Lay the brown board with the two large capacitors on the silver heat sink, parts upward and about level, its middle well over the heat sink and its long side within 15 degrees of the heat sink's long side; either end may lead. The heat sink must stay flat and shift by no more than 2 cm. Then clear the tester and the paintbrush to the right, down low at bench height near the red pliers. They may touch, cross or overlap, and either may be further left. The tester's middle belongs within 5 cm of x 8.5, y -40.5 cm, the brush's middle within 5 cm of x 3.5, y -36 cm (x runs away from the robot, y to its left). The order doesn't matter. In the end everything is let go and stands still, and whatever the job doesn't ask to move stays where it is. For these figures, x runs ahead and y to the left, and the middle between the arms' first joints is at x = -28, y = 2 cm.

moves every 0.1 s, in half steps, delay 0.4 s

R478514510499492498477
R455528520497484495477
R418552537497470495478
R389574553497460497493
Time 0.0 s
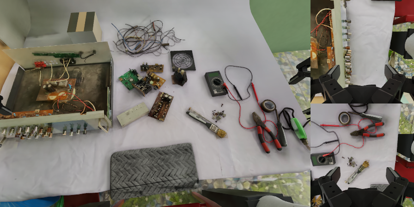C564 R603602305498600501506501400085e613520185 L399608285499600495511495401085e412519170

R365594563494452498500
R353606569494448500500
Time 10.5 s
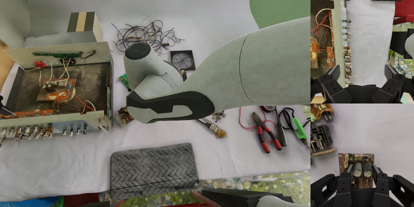C564 R491664329500600500551500414041e569538266 L399608285499600495511495401085e412519170

R590444485499548498500
R627456473497564497500
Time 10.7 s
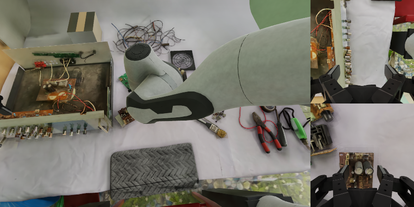C564 R491664329500600500552500414062e569538266 L399608285499600495511495401085e412519170

R651472461497574497500
R660484457499578498500
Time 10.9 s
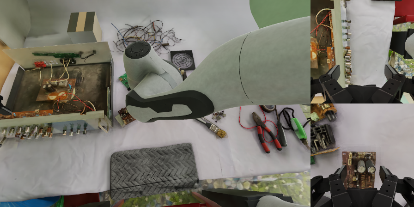C564 R491661331498600501549501413062e570536265 L399608285499600495511495401085e412519170

R659494455498580499500
R655500454500580500500
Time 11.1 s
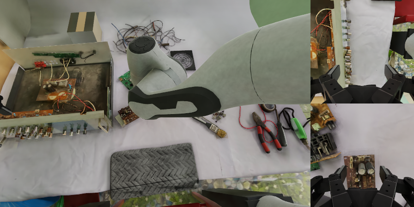C564 R497658331499600501537501407062e573533263 L399608285499600495511495401085e412519170

R651504455500580500500
R648508456500580500500
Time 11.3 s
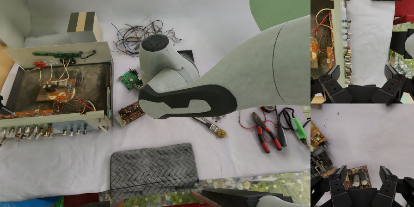C564 R508658330500600500520500402062e577529260 L399608285499600495511495401085e412519170

R642512456499578502500
R638516457499578502500
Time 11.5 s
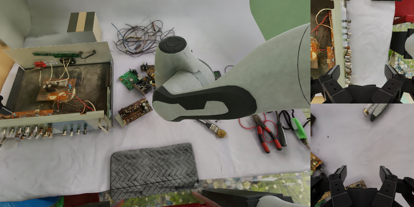C564 R519659328500600500500500400062e581525257 L399608285499600495511495401085e412519170

R618526462499566502500
R598536464500556500500
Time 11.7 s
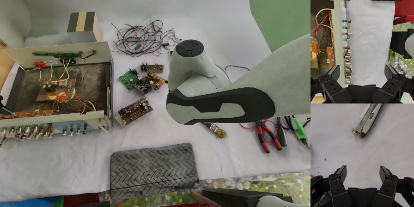C564 R530660326501600500481500402062e584523255 L399608285499600495511495401085e412519170

R563536470500540500500
R536534475499528502500
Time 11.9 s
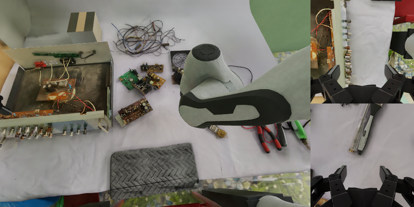C564 R541662324501600500463500407062e587521253 L399608285499600495511495401085e412519170

R515520484499518502500
R505512491499512502500
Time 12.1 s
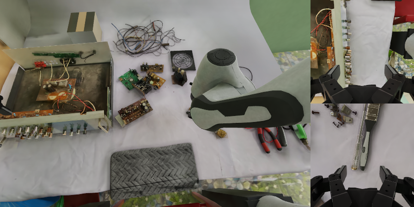C564 R549665323501600500450500414062e589520253 L399608285499600495511495401085e412519170

R500508494500508500500
R499506496498506499500
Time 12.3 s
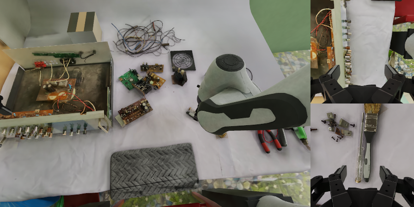C564 R553668321500600500444500417062e590520253 L399608285499600495511495401085e412519170

R500508494498506499500
R500508494498506499500
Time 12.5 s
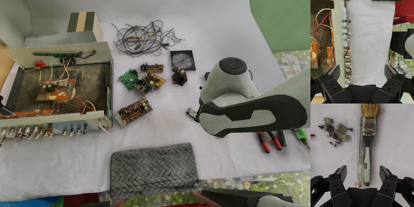C564 R554669320500600500442500419062e590520253 L399608285499600495511495401085e412519170

R500506494
R499506496
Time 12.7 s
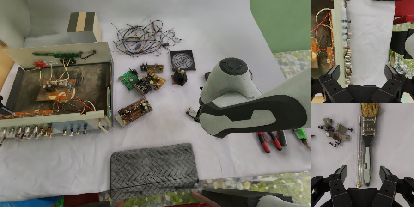C564 R554669321500600501442500419062e590520253 L399608285499600495511495401085e412519170

R499504498
hold
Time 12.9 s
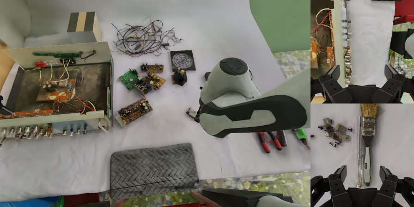C564 R554669320500600500441500419062e590520253 L399608285499600495511495401085e412519170

hold
hold
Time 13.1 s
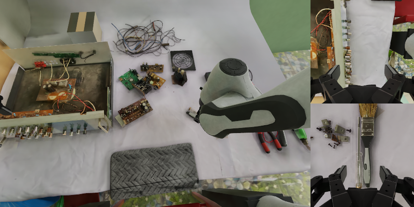C564 R554669320500600500440500420062e590521253 L399608285499600495511495401085e412519170

hold
R499516504
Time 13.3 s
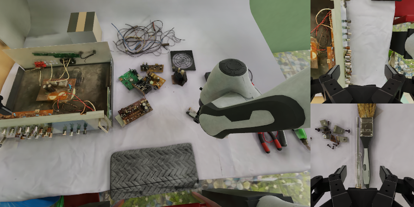C564 R554670320500600500439500420062e590521254 L399608285499600495511495401085e412519170

R498534506500502500500
R498546508
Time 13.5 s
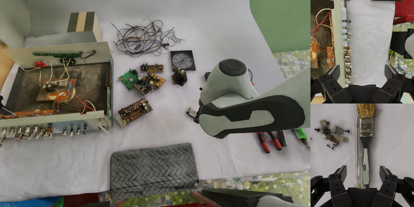C564 R554670320500600500439500420062e589521254 L399608285499600495511495401085e412519170

R497552510
R495538509
R495522511
R492508512
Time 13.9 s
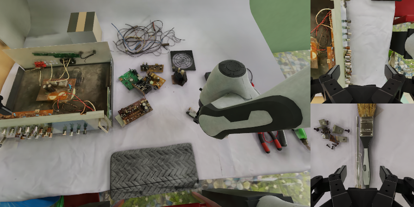C564 R554672320500600500439500421062e588522256 L399608285499600495511495401085e412519170

R492500512
R493496510
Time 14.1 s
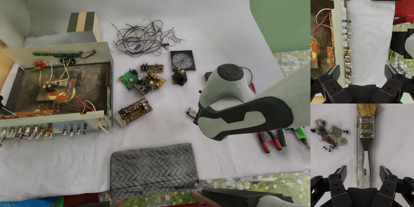C564 R555676319500600500439500421062e587523258 L399608285499600495511495401085e412519170

R493498510
R494498507500500500460
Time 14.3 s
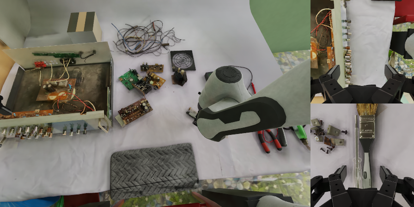C564 R555677320501600499439500421062e586524259 L399608285499600495511495401085e412519170

R497500503500500500460
R500502500500500500460
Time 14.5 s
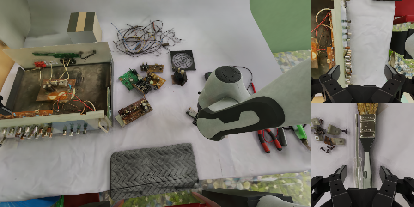C564 R554677320500600500439500421062e586524259 L399608285499600495511495401085e412519170

R501504498498500499460
R501504498498500499466
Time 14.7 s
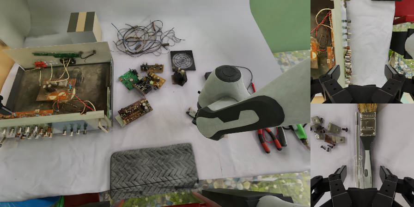C564 R554677321500600500438500421060e586524259 L399608285499600495511495401085e412519170

R501504498498498499466
R501504498498498499466
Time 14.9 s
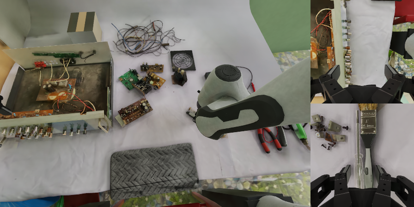C564 R554677321500600500438500422034e586524259 L399608285499600495511495401085e412519170

R501504498
R501504498
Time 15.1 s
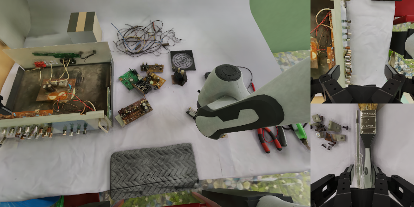C564 R554677321499600500438500422033e586524259 L399608285499600495511495401085e412519170

R501504498
R501504498
